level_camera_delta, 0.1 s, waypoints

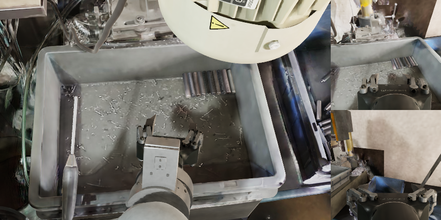R 644 440 158, -39 28 88, 91 0 41, 102. L 10 609 298, 9 59 81, 99 0 -11, 59. Camera 730, 0 89 46, 100 0 0

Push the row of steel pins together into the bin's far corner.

done
